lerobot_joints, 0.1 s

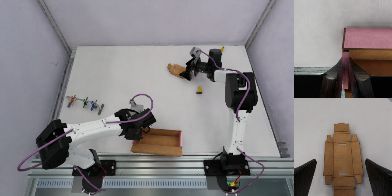R joints 2 129 82 16 -54 -25, 535 -157 57, 48 82 -31, 86 -50 0, 85. L joints -61 79 49 -51 -18 -54, 134 114 60, 34 0 -94, -9 -100 -3, 9. Camera -167 21 946, 50 4 -87, 0 -100 -4
{"right_j1.pos": 2.4, "right_j2.pos": 128.6, "right_j3.pos": 81.6, "right_j4.pos": 16.5, "right_j5.pos": -53.6, "right_j6.pos": -25.3, "right_grip.pos": 99, "left_j1.pos": -61.3, "left_j2.pos": 79.0, "left_j3.pos": 49.3, "left_j4.pos": -50.9, "left_j5.pos": -18.1, "left_j6.pos": -54.3, "left_grip.pos": 10}

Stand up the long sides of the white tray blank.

{"right_j1.pos": 2.4, "right_j2.pos": 128.6, "right_j3.pos": 81.6, "right_j4.pos": 16.5, "right_j5.pos": -53.6, "right_j6.pos": -25.3, "right_grip.pos": 99, "left_j1.pos": -57.6, "left_j2.pos": 79.6, "left_j3.pos": 52.8, "left_j4.pos": -52.9, "left_j5.pos": -18.7, "left_j6.pos": -53.7, "left_grip.pos": 0}
